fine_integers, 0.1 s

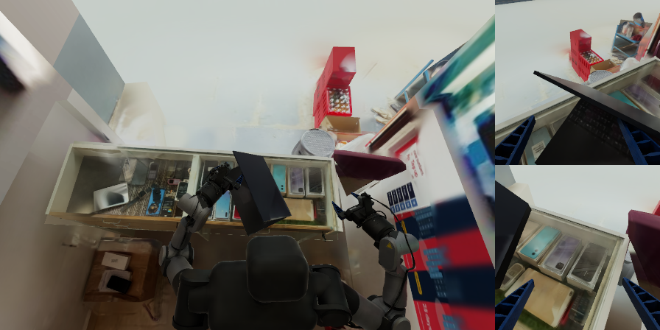R 339 -408 186, 77 31 -55, 37 -93 1, 101. L 492 89 199, 77 -53 -35, -57 -82 0, 91. Camera 67 53 1156, 42 -3 -91, -3 -100 2
33895,-40766,18635,-25786,-5024,-13840,10100,49245,8905,19888,22287,-6906,15452,9058

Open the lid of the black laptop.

33528,-39567,17804,-25451,-5138,-13995,10100,49434,8161,20758,22074,-6940,15604,9123
